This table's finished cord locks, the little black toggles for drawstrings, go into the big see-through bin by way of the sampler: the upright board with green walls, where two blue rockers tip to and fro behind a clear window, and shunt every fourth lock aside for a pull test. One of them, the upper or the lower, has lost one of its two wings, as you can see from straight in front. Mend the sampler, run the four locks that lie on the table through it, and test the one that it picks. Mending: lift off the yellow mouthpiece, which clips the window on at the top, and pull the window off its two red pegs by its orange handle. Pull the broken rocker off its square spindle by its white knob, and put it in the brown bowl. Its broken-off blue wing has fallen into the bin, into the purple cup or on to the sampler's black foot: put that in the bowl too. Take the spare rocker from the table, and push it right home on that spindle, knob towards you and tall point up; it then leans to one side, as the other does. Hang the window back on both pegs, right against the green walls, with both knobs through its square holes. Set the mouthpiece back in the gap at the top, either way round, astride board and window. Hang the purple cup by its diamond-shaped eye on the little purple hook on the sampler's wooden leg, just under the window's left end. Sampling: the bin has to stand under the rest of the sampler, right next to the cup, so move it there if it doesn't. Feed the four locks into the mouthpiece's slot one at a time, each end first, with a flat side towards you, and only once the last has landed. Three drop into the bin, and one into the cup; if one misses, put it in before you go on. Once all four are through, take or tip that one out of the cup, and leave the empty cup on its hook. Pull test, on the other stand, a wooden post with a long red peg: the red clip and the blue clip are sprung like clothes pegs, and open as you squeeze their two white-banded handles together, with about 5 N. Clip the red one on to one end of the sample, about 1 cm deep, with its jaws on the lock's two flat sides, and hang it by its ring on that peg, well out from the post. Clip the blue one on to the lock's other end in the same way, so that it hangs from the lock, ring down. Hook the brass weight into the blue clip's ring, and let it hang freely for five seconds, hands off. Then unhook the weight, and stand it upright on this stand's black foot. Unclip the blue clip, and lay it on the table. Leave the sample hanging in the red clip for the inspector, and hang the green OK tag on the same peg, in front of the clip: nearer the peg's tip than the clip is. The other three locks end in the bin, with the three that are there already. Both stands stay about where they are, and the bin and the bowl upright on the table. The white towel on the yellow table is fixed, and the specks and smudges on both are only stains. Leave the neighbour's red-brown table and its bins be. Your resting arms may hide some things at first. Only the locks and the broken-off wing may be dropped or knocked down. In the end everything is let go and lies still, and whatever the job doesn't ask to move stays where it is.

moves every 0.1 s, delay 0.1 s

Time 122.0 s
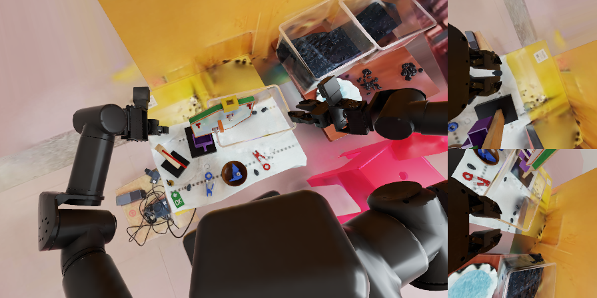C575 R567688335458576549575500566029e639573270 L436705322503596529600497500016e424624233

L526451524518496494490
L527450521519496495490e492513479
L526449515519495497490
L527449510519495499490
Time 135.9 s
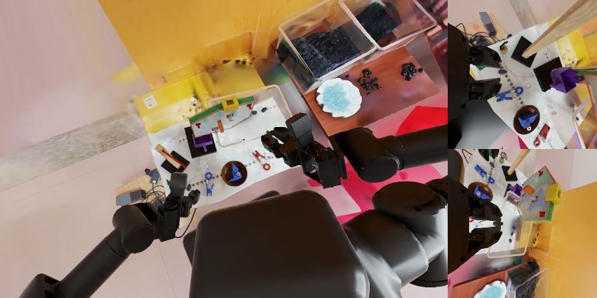C575 R538672304465572560585497553016e638590273 L465717262508590542598500482029e407629181

R496445532515502508490
R495449531516503508490e506493487
R493449532517504509490e504504493
R492455528516505510490
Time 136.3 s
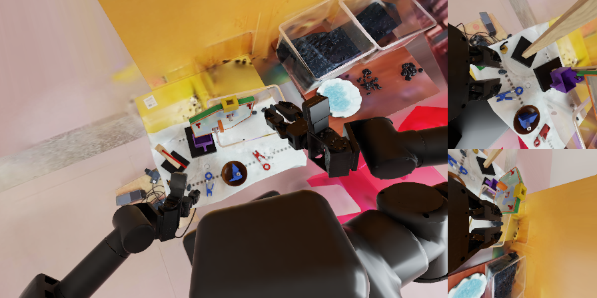C575 R536648319461551577588495548016e641582268 L465717262508590542598500482029e407629181

R491458528517506510490
R489467524516506509490
R487471520516506509490
R482477512516506509490
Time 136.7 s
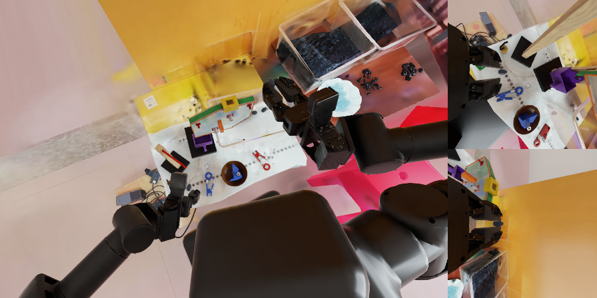C575 R533631330463525589592496539016e638590273 L465717262508590542598500482029e407629181

R478482506516505508490
R472494496514504507490
R469502489514504506490
R475507488509502504490
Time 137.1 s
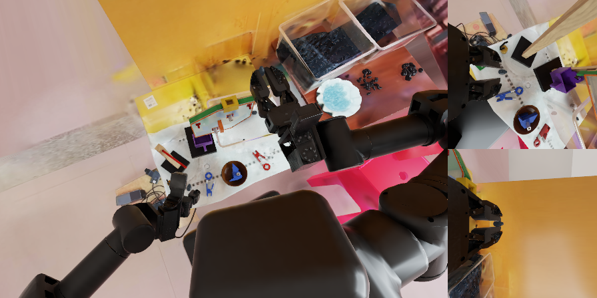C575 R523623331468498595595499532016e627609284 L465717262508590542598500482029e407629181

R477511486507502503490
R476509483508503504490e474561480
R477514483506503503490
R483511488505502502490
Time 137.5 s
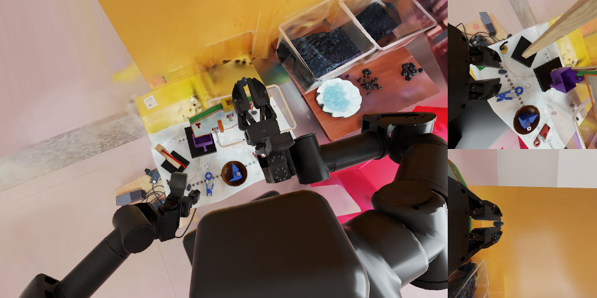C575 R513625326471485594595500530016e616629283 L465717262508590542598500482029e407629181

R488514491504501501490e487527483
R491517493503501500490e492524479
R494518496501502500490
R496513497501501500490
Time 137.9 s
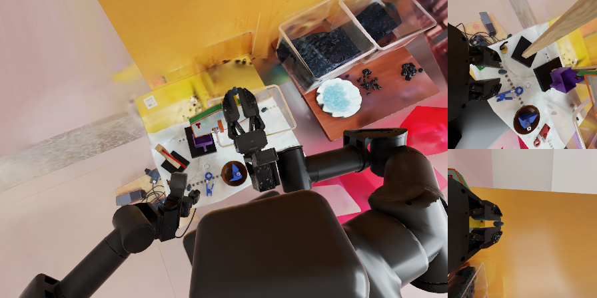C575 R507630321473477594596501528016e609641277 L465717262508590542598500482029e407629181

R496509497501501501490
R496509497501500500490e498514481
R496508497501500500490e499514479
R500509499
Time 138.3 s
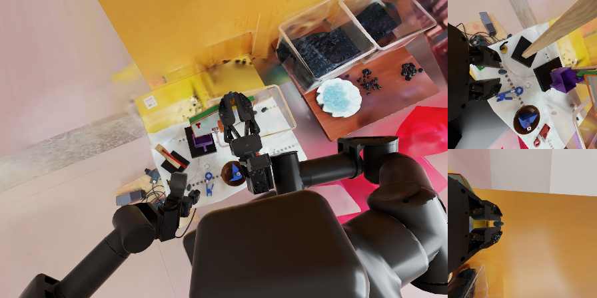C575 R504633320473475593596501528016e607645273 L465717262508590542598500482029e407629181

R498507499501501500490
R498505498
R499504498e499505492
R500502499e500504493
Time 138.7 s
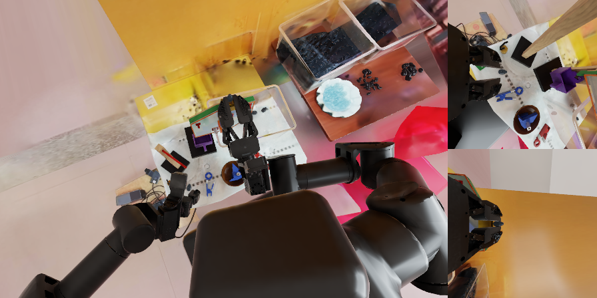C575 R504636319474474593596500527016e606647270 L465717262508590542598500482029e407629181

hold
hold
hold
L499505504
L498510508
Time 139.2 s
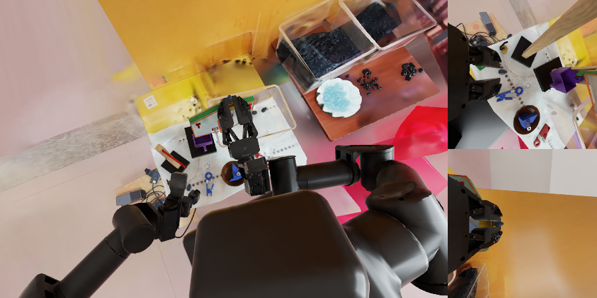C575 R504636319474474593596501527016e606648268 L465717262508590542598500482029e407629181

L498511508
L500510504
L501509503
L501508502
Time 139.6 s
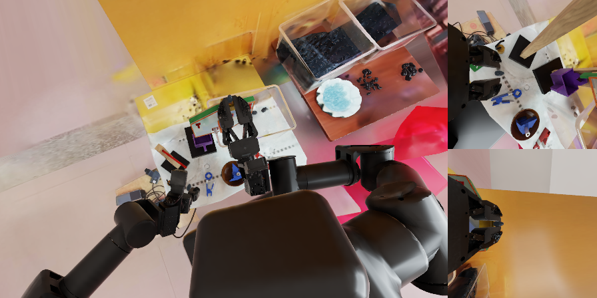C575 R504636319474474593596501527016e606648268 L464721265507590542598500482029e408631183

L501508502
L501508503
L502508502
L502505501
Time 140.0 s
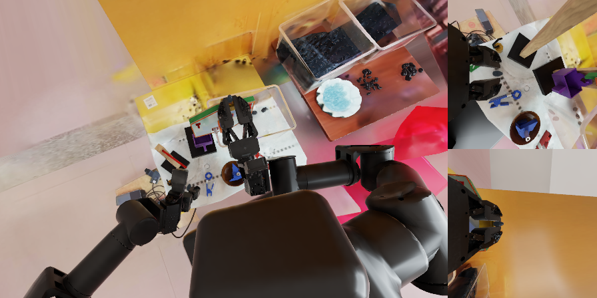C575 R504636319474474593596501527016e606648268 L464723267507590542598500482029e409632184

L501503499
L501502499
L501502499
L501502499
L501502499
L501502499
hold
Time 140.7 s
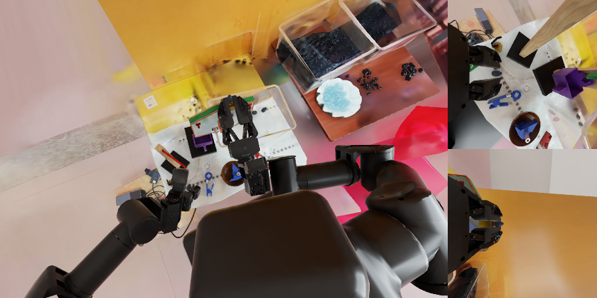C575 R504636319474474593596501527016e606648268 L464724267507590542598500482029e409633184

hold
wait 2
R500500500500500501533 L500500499499500500471
R500500500500500501533 L500500500500500500470
R500500500500500500528 L500499500500500500478
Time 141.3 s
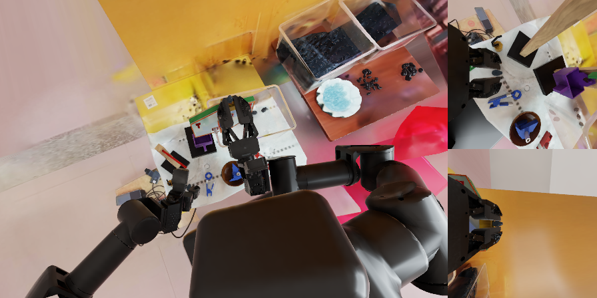C575 R504636319474474593596500527027e606648268 L465724267508591542598500482019e410633184

R499498499500500501512 L500500499500500500485
R499498499 L499500499500500500485
R499498499 L500500499499500500485
R500498499
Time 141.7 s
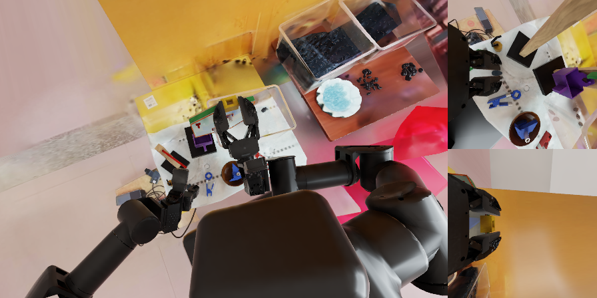C575 R504637319475474593597501526047e606648268 L465724267508590542598500482016e410633184

R499497499
R508485500501496499500 L497483497
R518474501502493498500 L496467494501500500490
R524473505502491498500 L492458501504499499490
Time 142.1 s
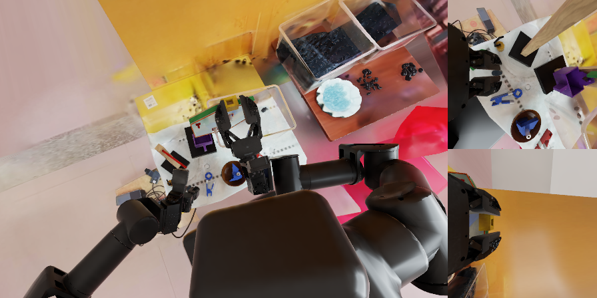C575 R506634320472474592596498529047e610645269 L465721265508591541598499482016e409631184

R523480508502490497500 L489461504505498499490
R524483510502490496500 L487462507506497499490
R514488506501493498500e522461513 L492475505504498500490
R510496499501493497500e516465510 L491475506504499499490
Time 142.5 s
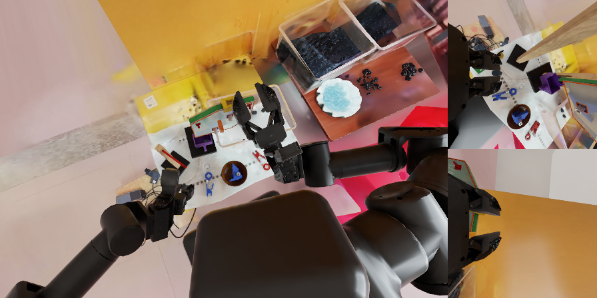C575 R516628324459474588591492540047e626627274 L462707266509588546599498485016e404623179

R511502494501491494500 L490469507505498498490
R515504494501490492500 L485462510507497499490
R509502495501493495500 L491474506504498499490
R508506492500494495500 L491474506504498499490
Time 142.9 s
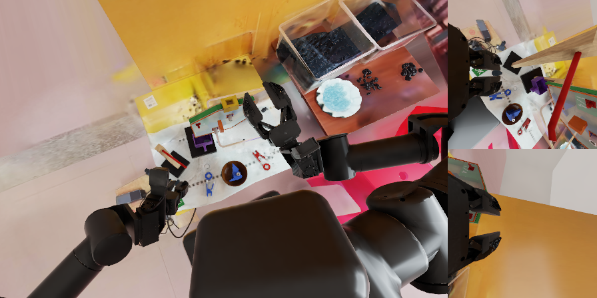C575 R521628323448476582585484550047e633612275 L458696268509585551599497487016e401616175

R508509489500492493500 L490468507505497499490
R511512489501491491500 L487462509507497499490
R508508492501494494500 L491474507505498499490
R507509493500494494500 L490474506505498499490
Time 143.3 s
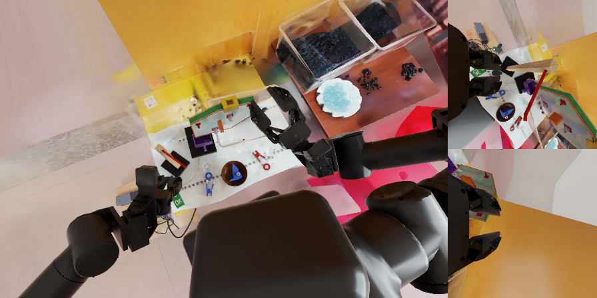C575 R525632320438481576578475557047e637601274 L454685270509582557599496490016e400609171

R506510490501491493500 L490468506505498498490
R509512489501490492500 L486462508506497499490
R506509493500494494500 L491474507505498500490
R504508493501494494500 L492474506505498499490
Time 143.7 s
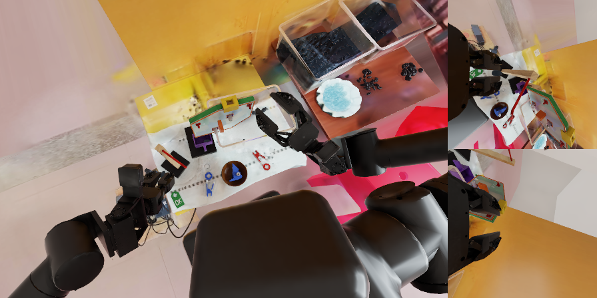C575 R527636316428487569568467565047e638593273 L451673272509578562600494493016e399601167

R504510490502491493500 L491468506505498498490
R506512491502490492500 L486461509507497499490
R504507495500494495500e504493493 L492476506505498500490
R503507494501493495500e504495492 L494476506505498500490
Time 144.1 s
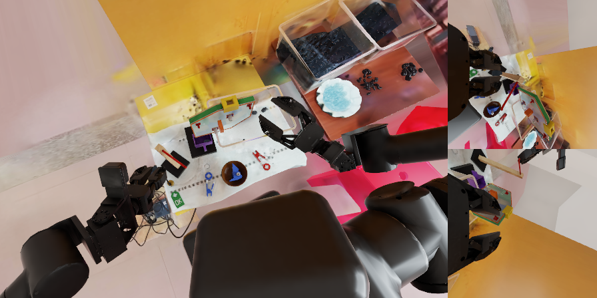C575 R529640313420493560557459571047e639587272 L447662275509573568600492496016e399593162

R502508492502490494500 L496469508506498499490
R503510494503490493500 L493464510508497499490
R502510494503490493500 L498466512509497500490
R501509493504488492500 L502465514511496500490
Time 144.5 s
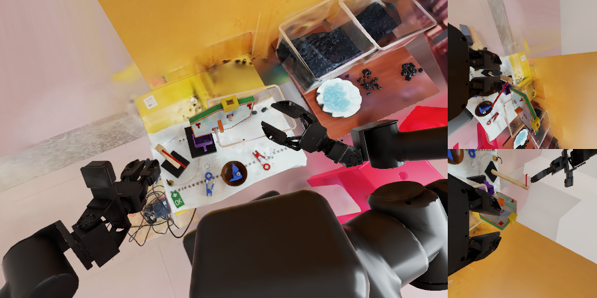C575 R530644311414499551545453576047e640584270 L445653277508568573599490498016e400589159

R500507494503490494500 L505470513510497500490
R500507495503489494500 L510475514511496501490
R498510493504486492500 L516475518513495502490
R500507497504490494500 L519483513509498501490
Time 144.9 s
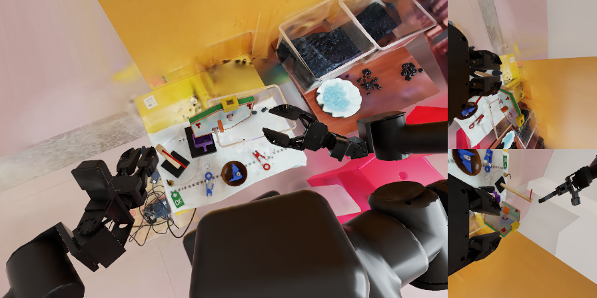C575 R530650307406509534524446580047e640582270 L447639284501555584600491504016e400590160

R499507496504490494500 L522488513509498501490
R498510491504486492500 L525488518513496502490
R499505496503490495500 L525494511509499500490e502543522
R499506496503489494500 L525498510507499501490e508548524
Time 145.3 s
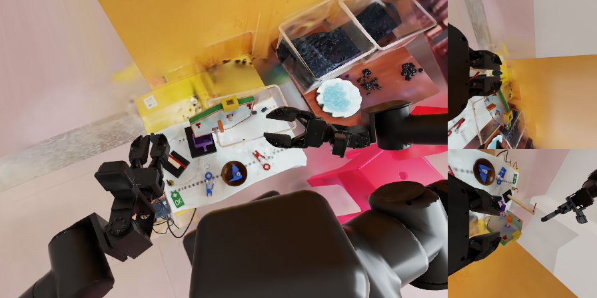C575 R530654305404517521507441580047e640582270 L454634290496542591600494508016e398602169

R498511491504485491500 L525495515510496503490
R498512493505484491500 L534497517511498502490
R498512493505484491500 L532500516510498502490
R498512493505484491500 L529501515510497502490
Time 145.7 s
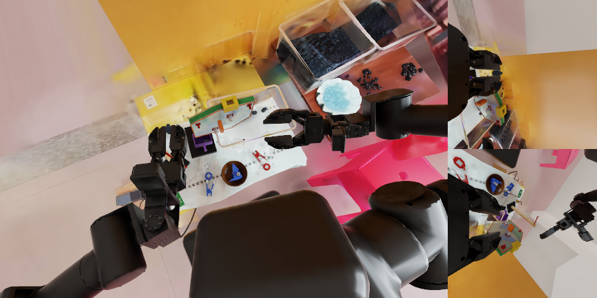C575 R531659302404528504485438577047e639583271 L464632296492529595599496510016e403622181

R498512493505483491500 L529501515510497502490
R498512492505483491500 L528501513508498502490
R498512493506484491500 L526501513508498502490
R499512494507484491500 L524500513508497502490e531528515
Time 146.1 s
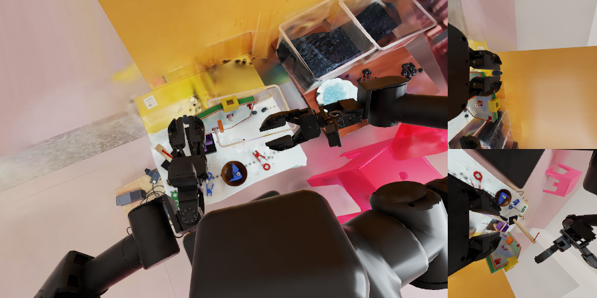C575 R531667298412544482455438565047e638589274 L476631303486513598599498514016e416640192

R500513496509485491500 L524501512508497502490e531526513
R502514498511486491500 L522501511507498502490
R503514497511486491500 L521501511507498502490
R503514497511486492500 L521499511507498502490
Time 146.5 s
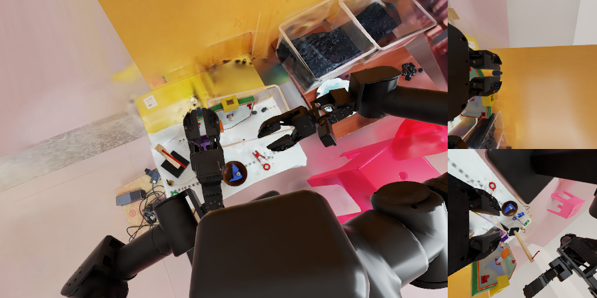C575 R532674296425560471434440545047e636593277 L484630308482501598598499518016e427649198

R502514497511486492500 L521499510507498502490e526514509
R502514497511486492500 L518498510507498502490e525513507
R502514496512486492500 L518501509506498501490
R502514495512485492500 L516500509506498501490
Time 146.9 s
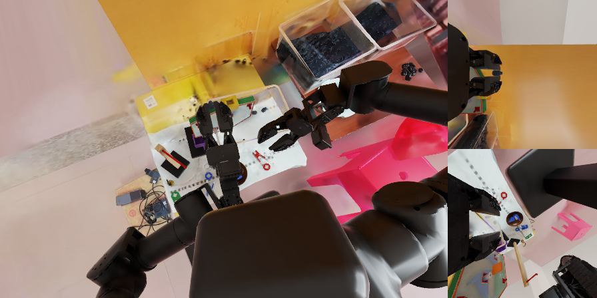C575 R535681296438572468421443525047e634597279 L491630312479491597598500521016e435653202

R502513495511485492500 L516499508506498502490
R502513495511486492500 L515499508506498502490
R502514495511485492500 L515498508505498502490
R502514495511485491500 L513499508505498501490
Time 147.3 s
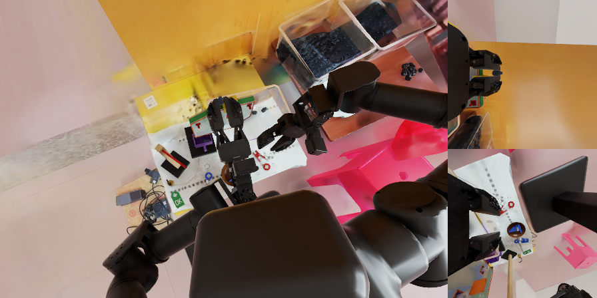C575 R537689295457586471411454497047e631602281 L499630315477482596597500524016e443656206

R502514495511485491500e489507510 L513499508506499501490e517505505
R502515494511485492500e489506510 L511504507505499502490e516505502
R503516494511485491500 L509508505503499501490
R504516493510486491500 L506510503
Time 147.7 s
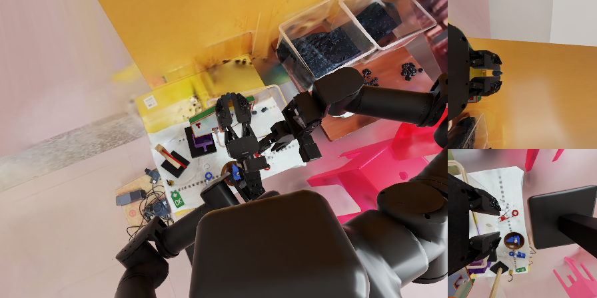C575 R539695294473594478409467475047e628605285 L503630318475475594597501526016e449657209

R503515493510486492500 L503511501
R503514494510486492500 L501512500
R503514494510486492500 L500512500
R503514494509487492500 L500507500
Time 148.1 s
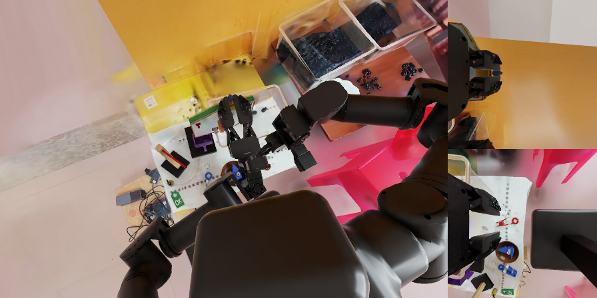C575 R542703293491599491413487453047e623612287 L504635319475474593597500526016e451658209

R503513493508487493500 L500502500
R501513494505491496500
R500512495502496498500
R501508497
